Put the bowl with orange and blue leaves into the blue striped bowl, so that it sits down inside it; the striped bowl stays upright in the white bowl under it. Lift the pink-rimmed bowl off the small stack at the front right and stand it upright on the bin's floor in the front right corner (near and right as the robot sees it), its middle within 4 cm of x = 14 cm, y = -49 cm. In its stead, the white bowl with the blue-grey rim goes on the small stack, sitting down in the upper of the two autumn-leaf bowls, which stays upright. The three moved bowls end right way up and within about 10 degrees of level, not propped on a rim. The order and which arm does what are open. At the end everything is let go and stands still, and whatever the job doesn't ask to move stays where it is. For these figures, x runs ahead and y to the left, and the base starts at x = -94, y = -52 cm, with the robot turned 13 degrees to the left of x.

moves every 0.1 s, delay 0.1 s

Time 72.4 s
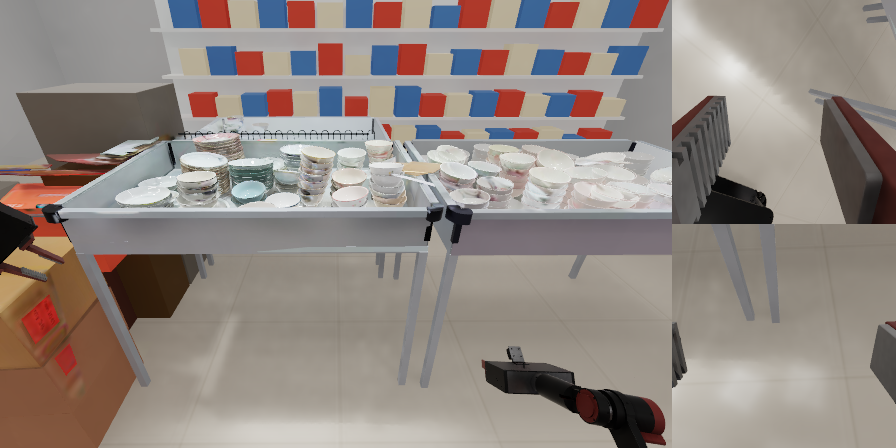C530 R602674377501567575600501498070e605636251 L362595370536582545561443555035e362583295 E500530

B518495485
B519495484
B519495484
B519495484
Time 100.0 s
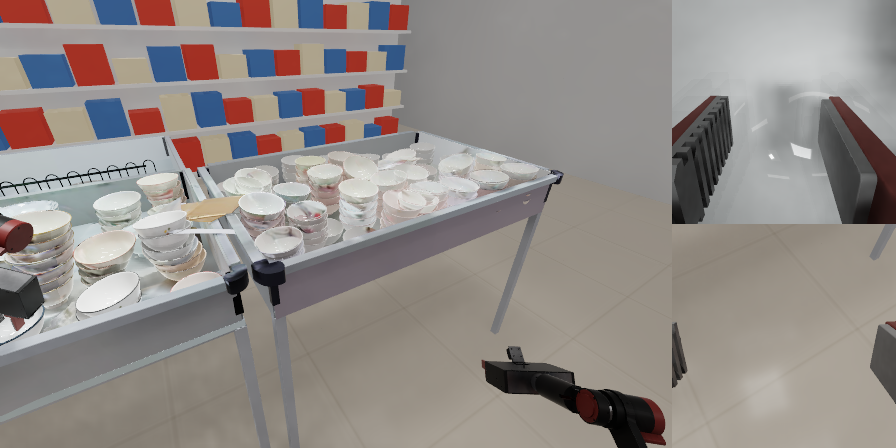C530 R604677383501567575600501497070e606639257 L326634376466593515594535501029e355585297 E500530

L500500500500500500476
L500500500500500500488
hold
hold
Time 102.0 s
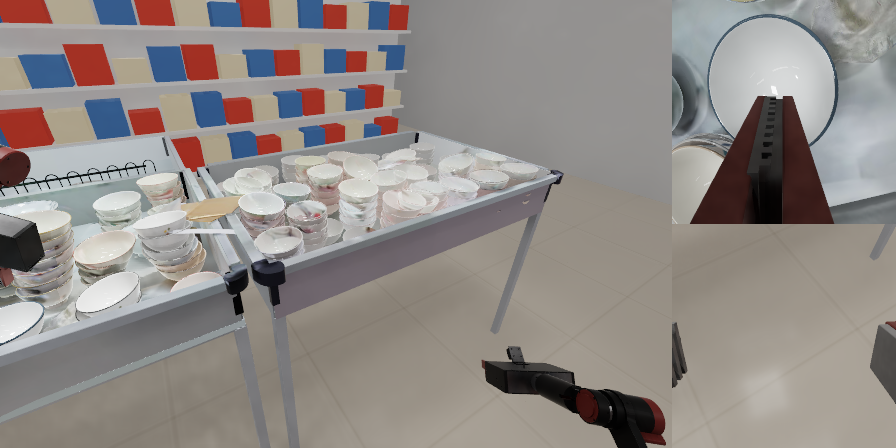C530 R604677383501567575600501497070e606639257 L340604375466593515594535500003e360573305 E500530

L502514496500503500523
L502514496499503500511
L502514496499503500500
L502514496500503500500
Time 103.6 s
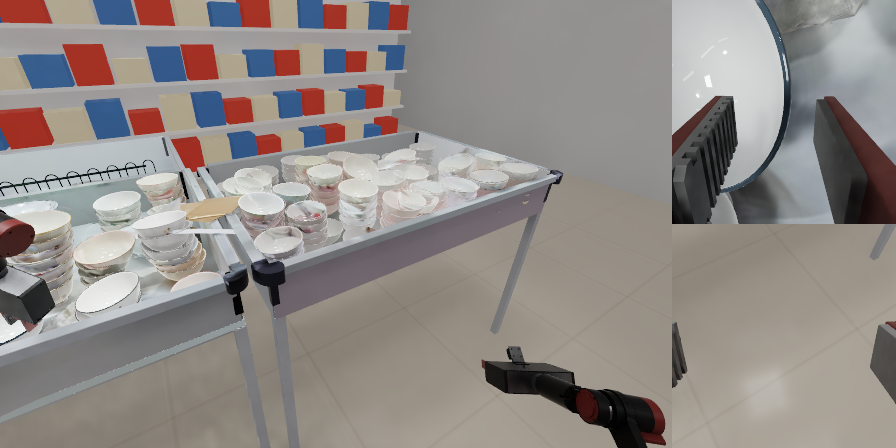C530 R604677383501567575600501497070e606639257 L343626368468593520592535484030e354591294 E500530

L497514502
L496514502
L496512502
L497509502
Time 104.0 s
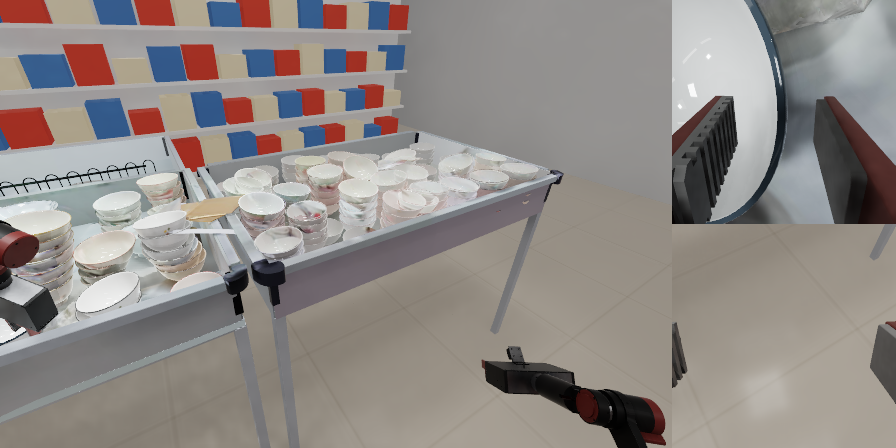C530 R604677383501567575600501497070e606639257 L342632369468593520592535484030e355594292 E500530

L497508502
L498505501500500500470
L500502500500500500470
L500500500500500500479
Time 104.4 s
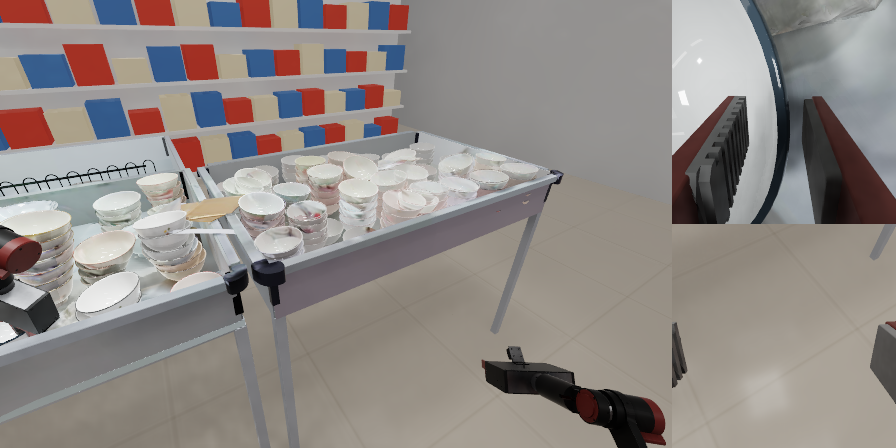C530 R604677383501567575600501497070e606639257 L341635370468593520592535484015e355595292 E500530

L500500500500500500491
hold
hold
hold
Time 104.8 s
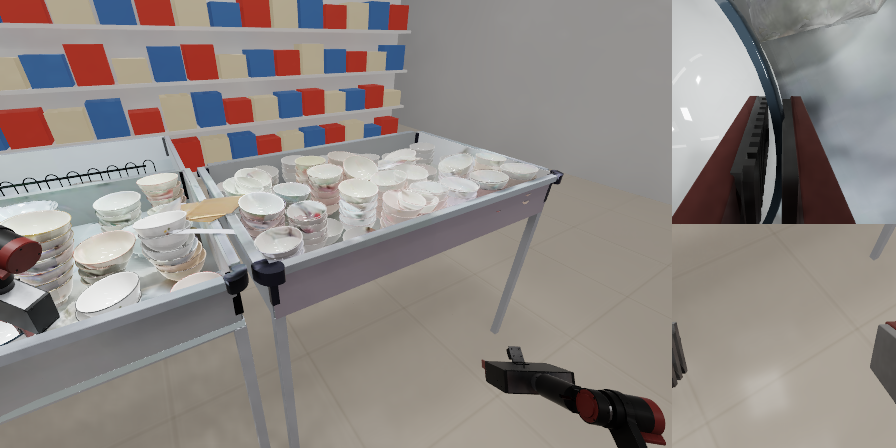C530 R604677383501567575600501497070e606639257 L341634370468592521592535483005e355594292 E500530

L501492504
L503484509
L510470509
L515458508
L521454508
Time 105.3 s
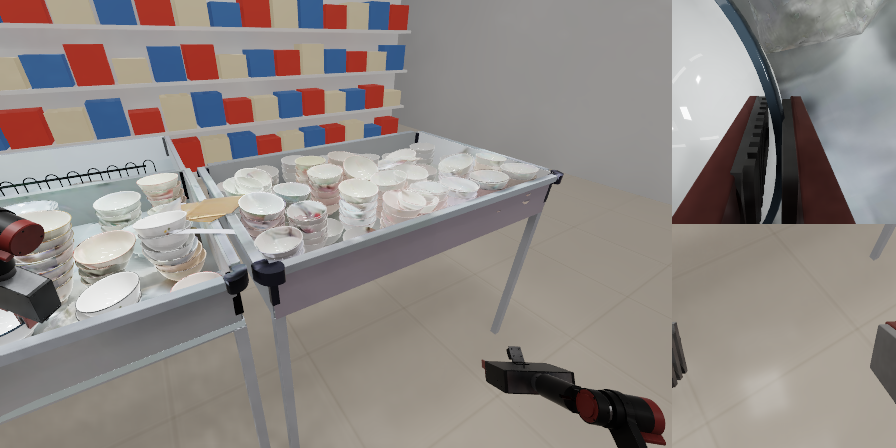C530 R604677383501567575600501497070e606639257 L343627372469593519593534484005e357590297 E500530

L525454508
L525456508
L523459507
L513476504
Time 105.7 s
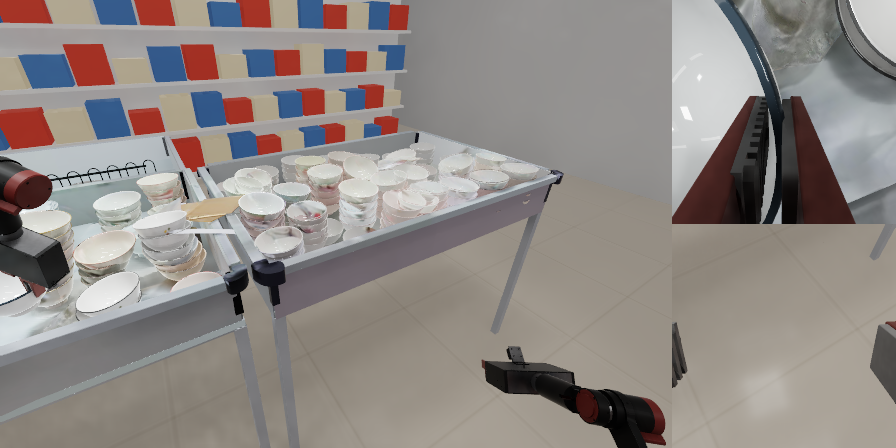C530 R604677383501567575600501497070e606639257 L353608375469593520592534484005e363581305 E500530

L504492502
hold
hold
hold
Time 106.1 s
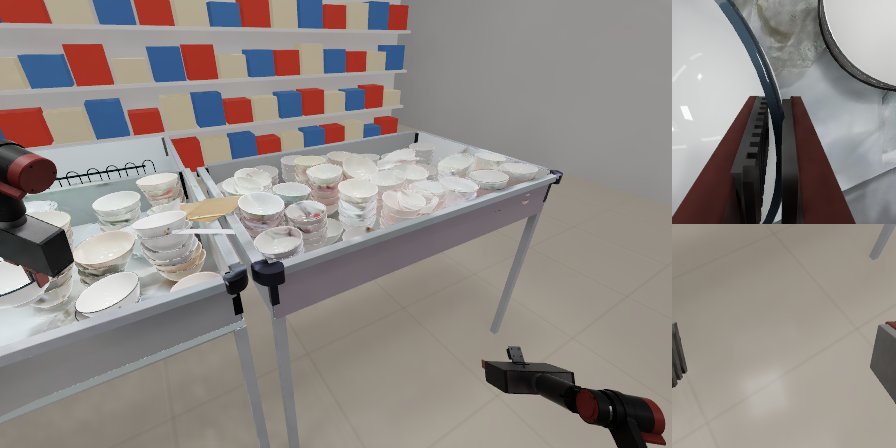C530 R604677383501567575600501497070e606639257 L356605376469593520593534484005e366577308 E500530

hold
L520502507e512501507
L566503520501500498496e540499522
L602500525502501496496e562496530
L587496518502502497496e554494523
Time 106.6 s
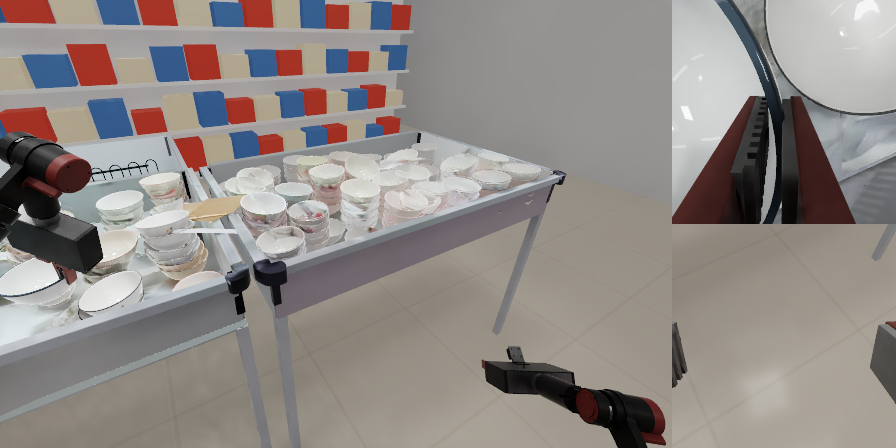C530 R604677383501567575600501497070e606639257 L373606381470593520593533485005e374577312 E500530

L540497507e526496510
L508499501
hold
hold
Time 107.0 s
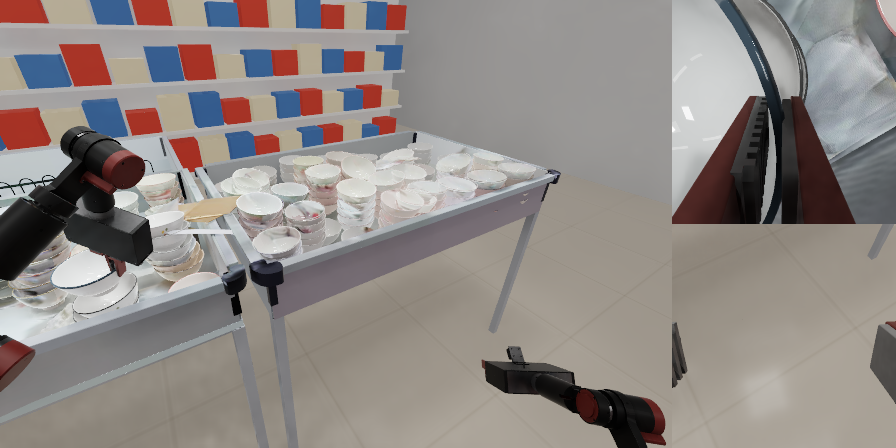C530 R604677383501567575600501497070e606639257 L390605384472594522594531484005e386576317 E500530

hold
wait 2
L497504504499499501496
L495507508
L497505507
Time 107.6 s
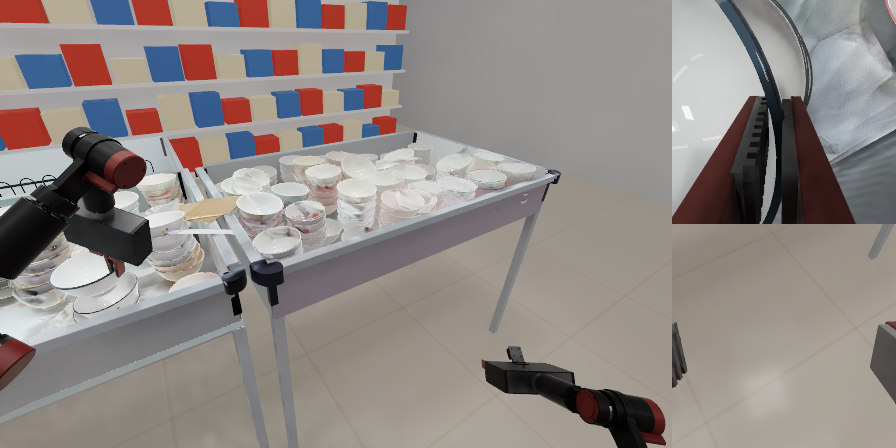C530 R604677383501567575600501497070e606639257 L388606385472594520594532485005e386576317 E500530

L499508503
L500512500
L500514499e504515498
L500514500e505515498
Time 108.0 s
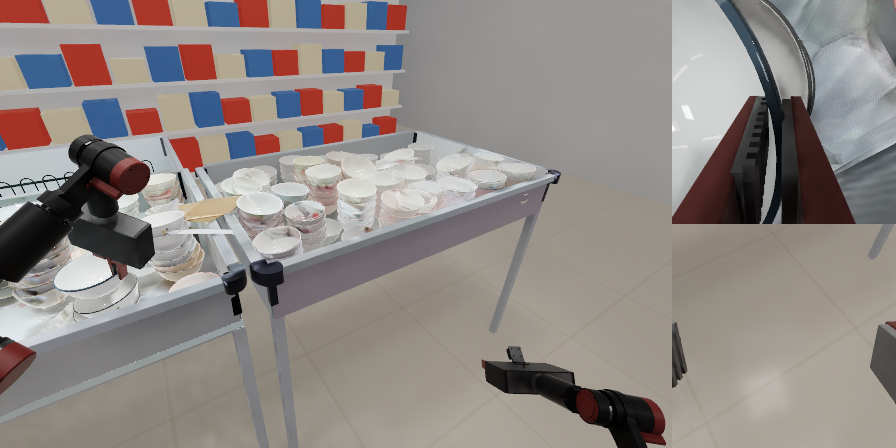C530 R604677383501567575600501497070e606639257 L388609386471594521593532485005e386577317 E500530

L500514501
L499514502
L498513503
L499510502
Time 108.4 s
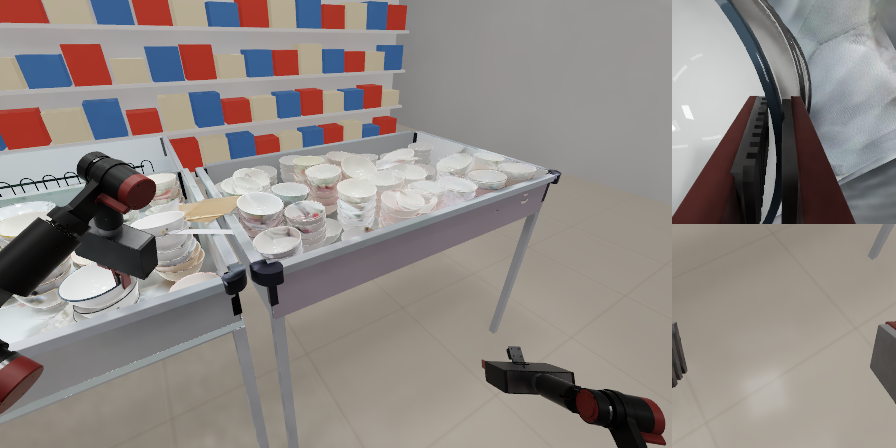C530 R604677383501567575600501497070e606639257 L388616386471594520593532485005e387582316 E500530

L500508500
L500504500
hold
L500500500500500500516
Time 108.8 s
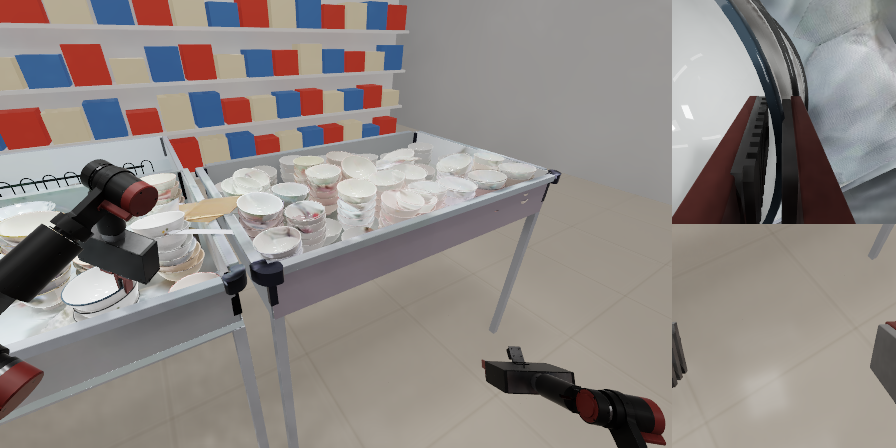C530 R604677383501567575600501497070e606639257 L387618387471594520594532484005e387584315 E500530

L500500500500500500516
L500500500500500500510
hold
hold
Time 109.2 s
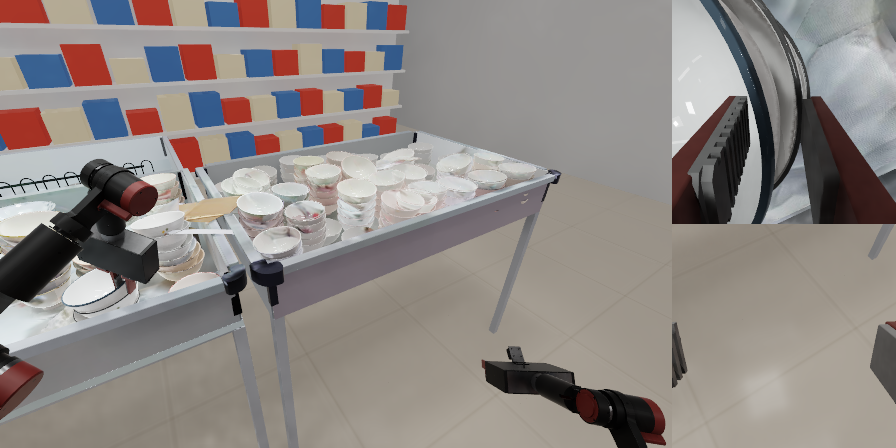C530 R604677383501567575600501497070e606639257 L387618387471594520593532485020e387583316 E500530

hold
L503490498500500500508
L506480496500500500508
L505468496500500500525
L504460497500500500521
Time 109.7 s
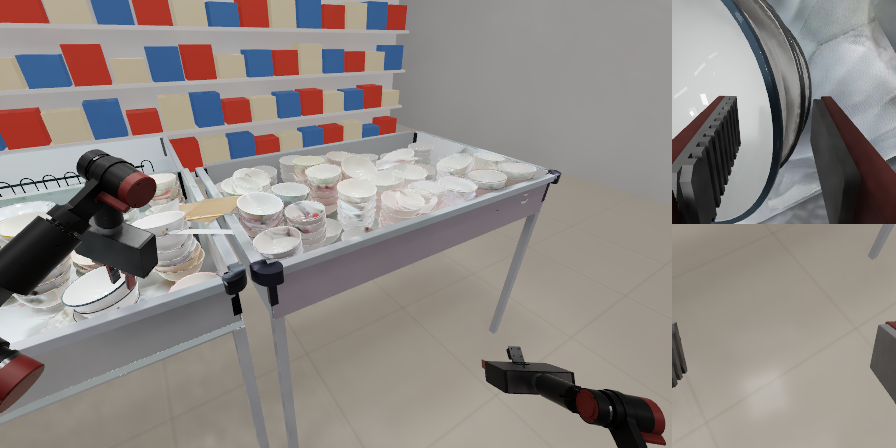C530 R604677383501567575600501497070e606639257 L388612386471593521593532485032e388580316 E500530

L503459499501500500534e512476507
L503461499501500500523e513477506
L502478500500500500513
L501493500
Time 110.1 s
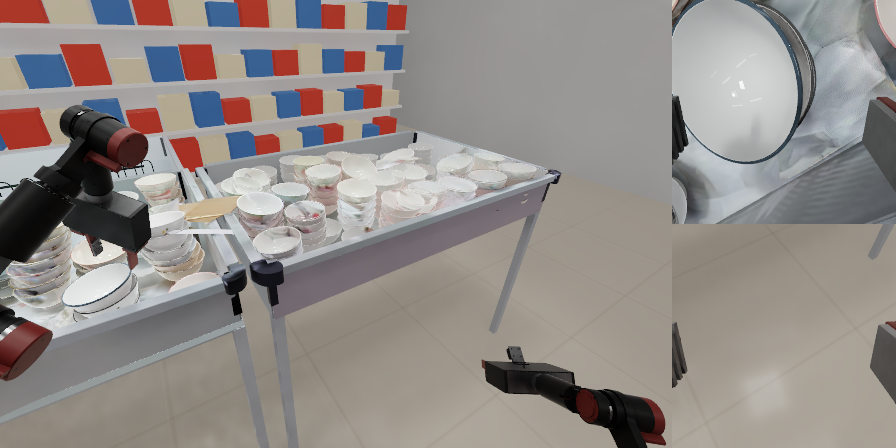C530 R604677383501567575600501497070e606639257 L390596385471593522593533485069e391572319 E500530

hold
hold
hold
hold
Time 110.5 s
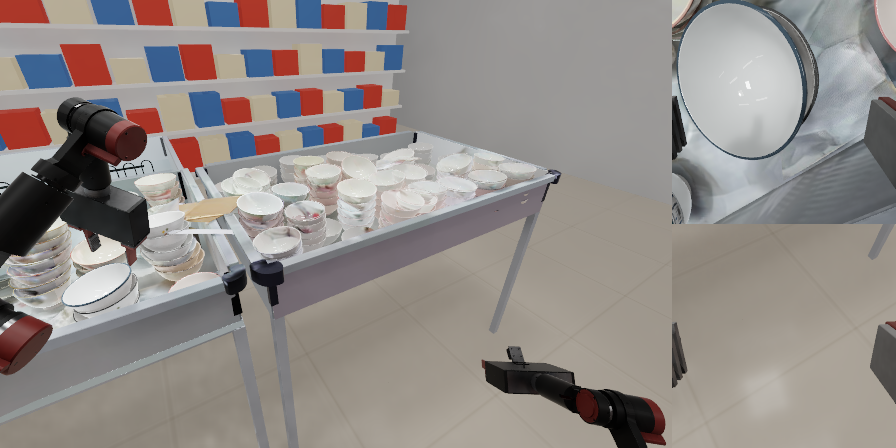C530 R604677383501567575600501497070e606639257 L390595385471593522593533485069e392570319 E500530

hold
hold
hold
hold
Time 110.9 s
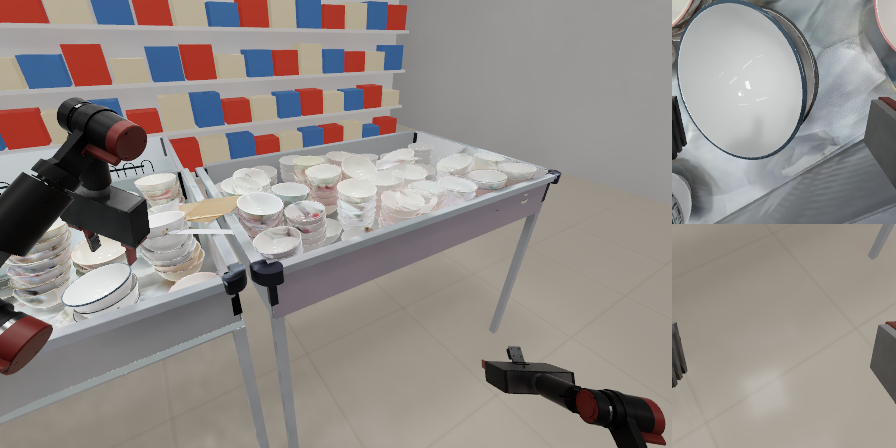C530 R604677383501567575600501497070e606639257 L390595385471593522593533485069e392570319 E500530

hold
hold
hold
hold
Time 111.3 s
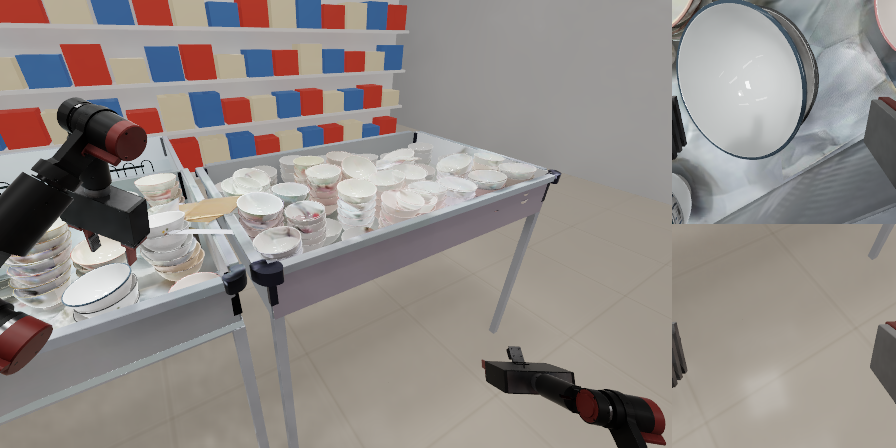C530 R604677383501567575600501497070e606639257 L390595385471593521593533485069e392570319 E500530

hold
hold
hold
hold
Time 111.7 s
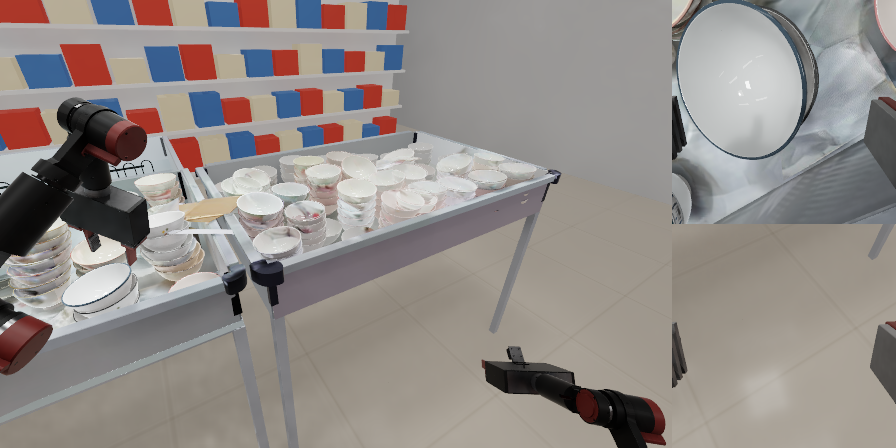C530 R604677383501567575600501497070e606639257 L390595385471593521593533485069e392570319 E500530

done
